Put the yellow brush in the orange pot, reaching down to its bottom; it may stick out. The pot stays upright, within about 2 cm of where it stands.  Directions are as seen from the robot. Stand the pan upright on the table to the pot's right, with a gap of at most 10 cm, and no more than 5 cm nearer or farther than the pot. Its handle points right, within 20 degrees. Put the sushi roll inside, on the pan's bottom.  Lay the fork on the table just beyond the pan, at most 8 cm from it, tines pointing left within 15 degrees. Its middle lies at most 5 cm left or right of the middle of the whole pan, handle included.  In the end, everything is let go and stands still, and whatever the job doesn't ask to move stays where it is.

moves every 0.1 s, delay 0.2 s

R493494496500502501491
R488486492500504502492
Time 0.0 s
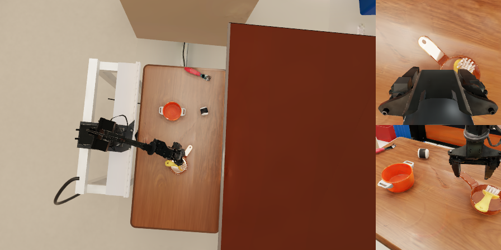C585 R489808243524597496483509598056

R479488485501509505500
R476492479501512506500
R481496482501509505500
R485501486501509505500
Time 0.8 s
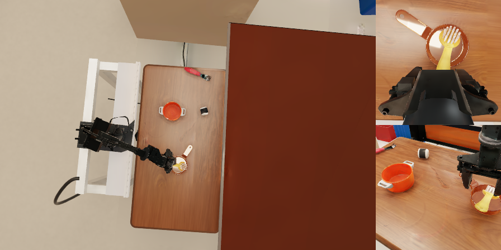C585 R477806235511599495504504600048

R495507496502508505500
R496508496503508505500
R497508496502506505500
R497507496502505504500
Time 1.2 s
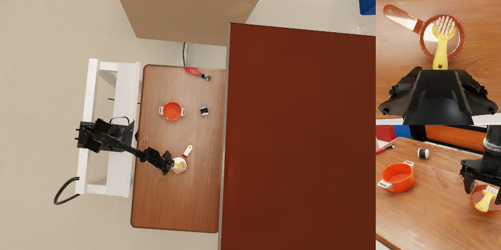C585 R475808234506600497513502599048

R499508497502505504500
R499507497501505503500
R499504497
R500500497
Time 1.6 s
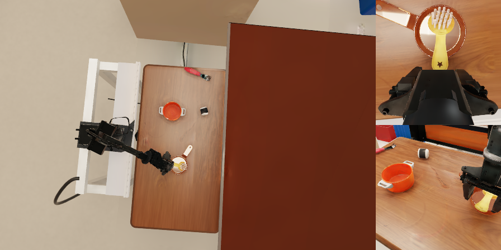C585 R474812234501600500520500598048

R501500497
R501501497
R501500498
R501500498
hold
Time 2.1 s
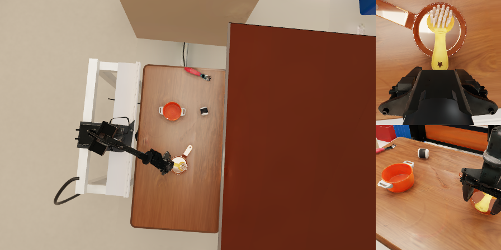C585 R473812234501600500521500598048

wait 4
R499503501
R499505501
R499505501
R499506501
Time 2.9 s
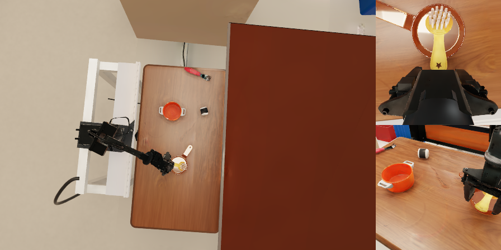C585 R474812233500600500521500598048

R500508501
R501506501
R500507501
R500508501
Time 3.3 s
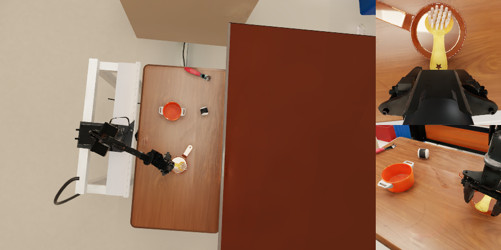C585 R474814233499600500521500598048

R500507501
R500507500
R501508501
R500507501
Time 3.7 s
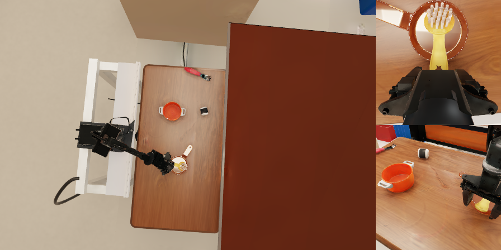C585 R474816233500600500521500598048

R500504501500500500460
R501501500500500499460
R501501501500500499466
R501501501500500499474
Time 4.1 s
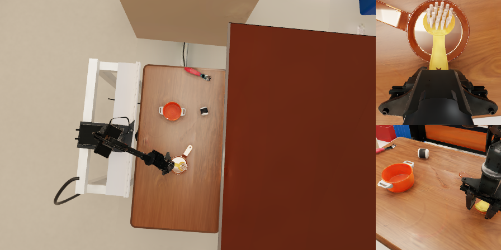C585 R473818233499600500521500598030

R501501500500500499474
R501501500500500499474
hold
hold
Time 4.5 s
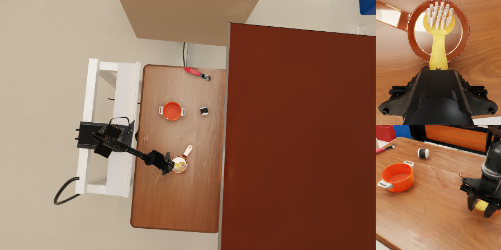C585 R474818233499600500521500598026

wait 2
R500489501
R500478501
R500463503500498501490
R501450505500497500490
R504452517499492502490
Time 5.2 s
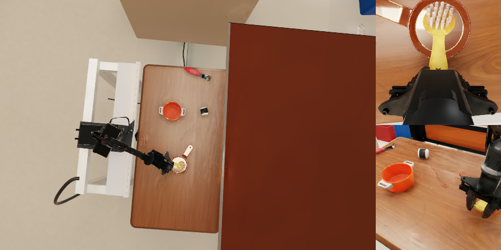C585 R472815234497600501521499598026

R503459529500487506490
R503471537500485507490
R503480537499486507490
R502486532499488506490
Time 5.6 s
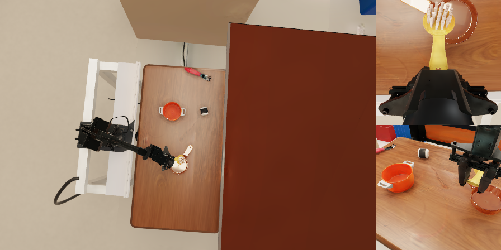C585 R473798243489599502509499600026

R502489533499488506490
R501492536499487507490
R500494533499487507490
R500495533498487507490
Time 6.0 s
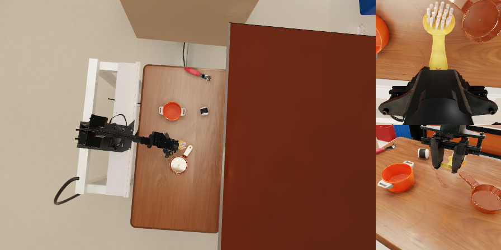C585 R473795254481598500496499600026

R500497536497487508490
R500498534498488508490
R499499533498488508490
R499500536497487508490
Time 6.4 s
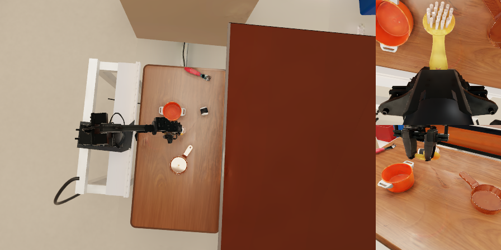C585 R474794269471596494478500597026

R498501534497488507490
R496507532497490506490
R493511532498492505490
R493511528499494505490
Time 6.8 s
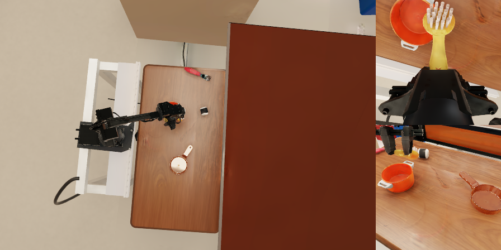C585 R474796281465593486464501593026

R493513514499496502490
R492516504
R493514500
R494509500
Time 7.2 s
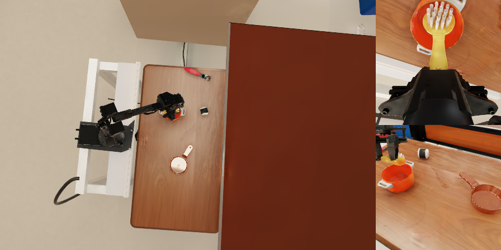C585 R472800287462591483460501591026

R495507500
R495508500
R496507501
R496506501
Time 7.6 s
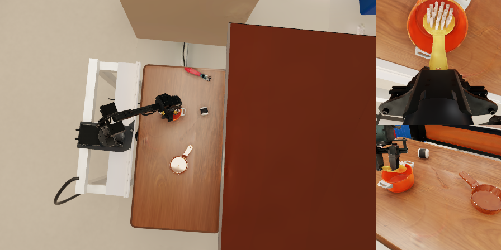C585 R469806286462591482460501591026

R497503501
R497504501
R497505501
R497505501
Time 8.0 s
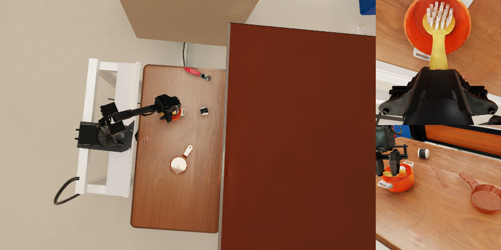C585 R468807286462591482459501591026

R498502501500500501514
R498500502500500501514
R499499502500499500511
R499499502
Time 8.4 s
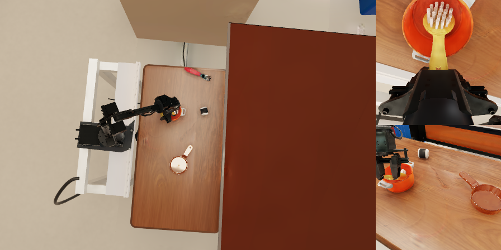C585 R468809286462591482459501591033

R499499502
R500499502
hold
hold
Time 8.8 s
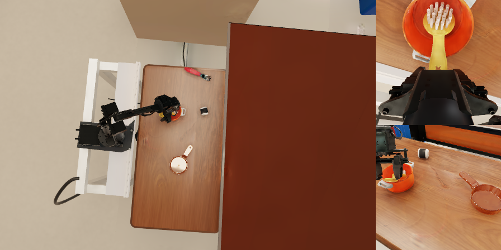C585 R468809286462591482459501591039

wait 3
R504490502
R508479504
R517469496501500499507
R525464487501499498507
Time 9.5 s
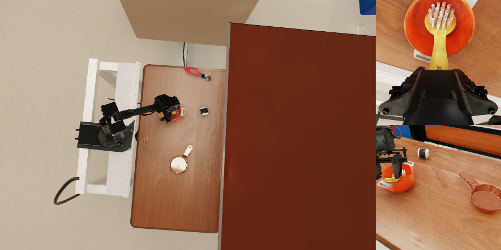C585 R468808287461590482459501591039

R524474476502497496500
R521487466502495494500
R519491463502495495500
R513493475501498496500
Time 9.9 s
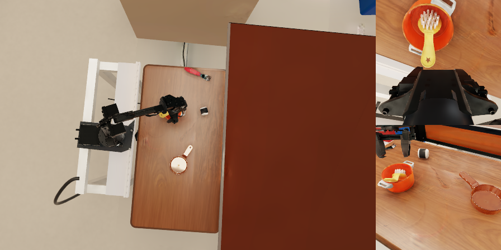C585 R476798281463591481453499588046

R512495474501498495500
R516496468503494493500
R518497463503495492500
R512496473501498494500
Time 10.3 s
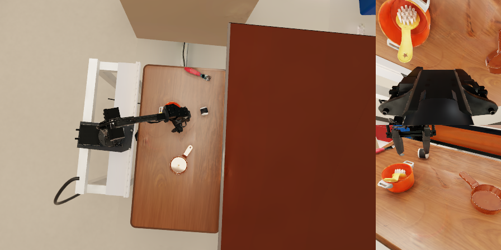C585 R480797272467593482447497585046

R511499474501498495500
R515502468503494494500
R517504462503494493500
R511502472501498495500
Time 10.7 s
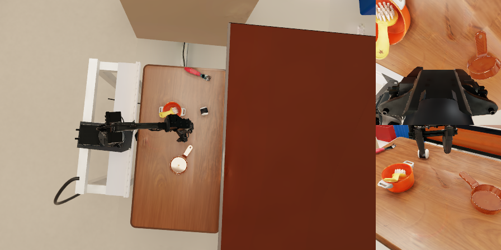C585 R486797261477596485439497579046

R508510475501498497500
R511519473503494495500
R511522471503494496500
R505513480502498498500
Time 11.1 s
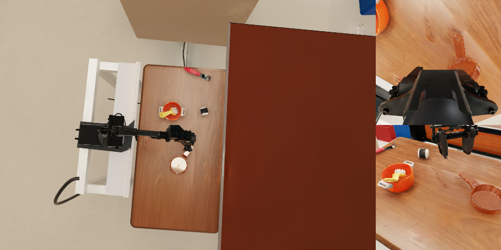C585 R491800253485598487433500574046

R503514488503497497500
R504516490504494496500
R501518490504495498500
R500514492503498498500
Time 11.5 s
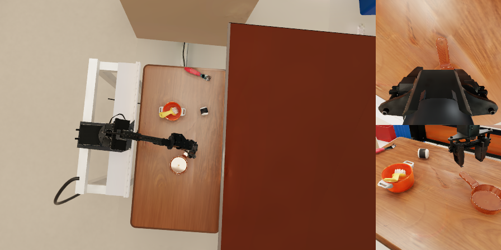C585 R495806246493599490426501567046

R499511494503497498500
R500510495503495497500
R500509495503496497500
R499509495503497498500
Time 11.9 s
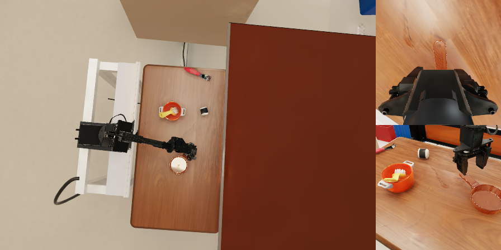C585 R495811245497600494421501562046

R499506496502498499500
R498507496502498499500
R499508496502498499500
R499508496502499499500
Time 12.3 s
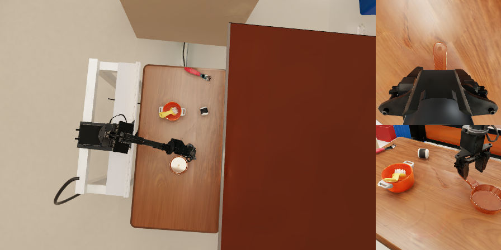C585 R495813245499600498418501558046

R499505496
R498503496
R499502496
R499501496
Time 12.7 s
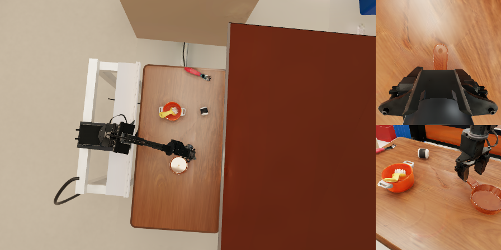C585 R495815245500600500417500556046

R500501496
R500501496
R499501497
hold
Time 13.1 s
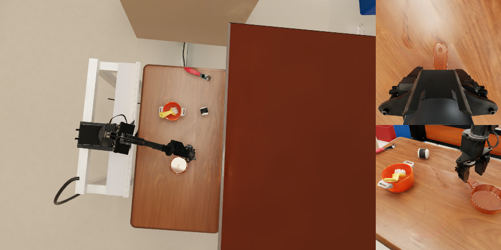C585 R495815244500600500418500557046

hold
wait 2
R500503501
R501505502
R501506503
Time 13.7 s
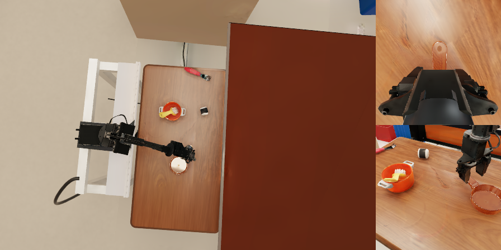C585 R495815244500600500418500557046

R501506503
R500507503
R500506503
R500506503
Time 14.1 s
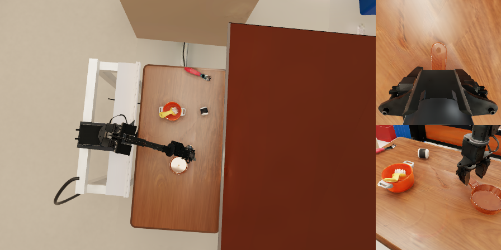C585 R495818244500600500418501557046

R501506502
R500506502
R500503502500499500460
R500500502500499500460
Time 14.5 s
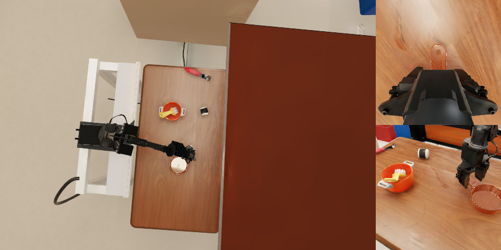C585 R495820244500600500418501557046

R501500502500500500469
R500500502500500500478
R501499502500500500478
R501499502500500500479
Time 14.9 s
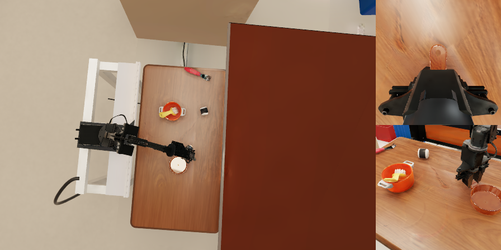C585 R495821244500600500418500557022

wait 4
R500490501
R500480500
R500481500500502500490
R499484500499505499490
R498488500499512499490
R497489500500516499490
R495491500500517500490
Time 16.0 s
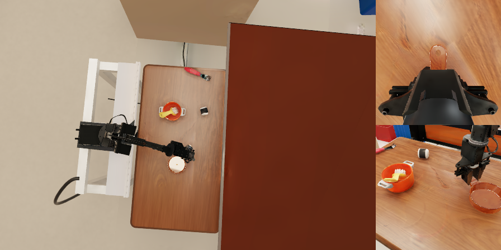C585 R494817244499600500424500565022

R495492499499518500490
R494493500500518500490
R492494499500518501490
R492494499500518501490
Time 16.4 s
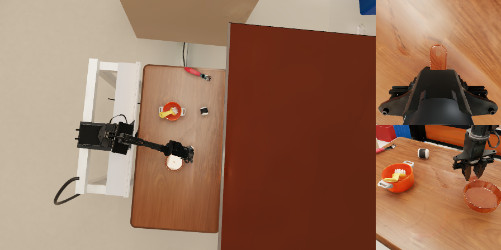C585 R494814244501600500441501581022

R492494499499518500490
R492495499499518500490
R492495499500518500490
R493496498499518500490
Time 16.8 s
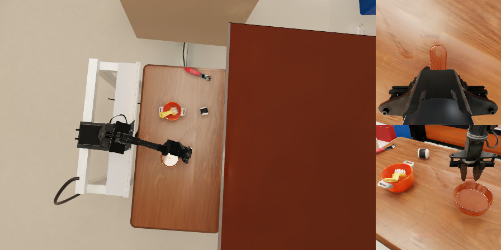C585 R491814245500600500465500594022

R493496498499518500490
R493496498499518499490
R493495498499518499490
R493495497499518499490
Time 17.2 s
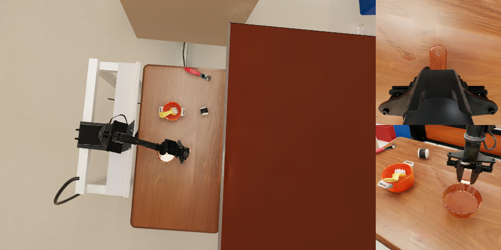C585 R488813246498600500494499600022

R493496496499519499490
R493496496499519499490
R493497496499519499490
R494497496499519499490
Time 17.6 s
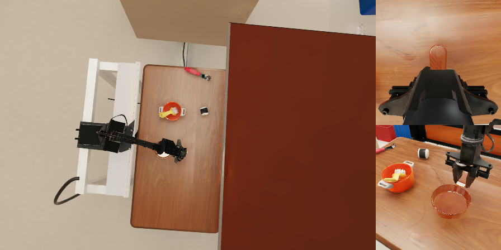C585 R485813246497600501518500598022

R494497496499518498490
R494497496499518498490
R494497496499519499490
R494497496499519499490
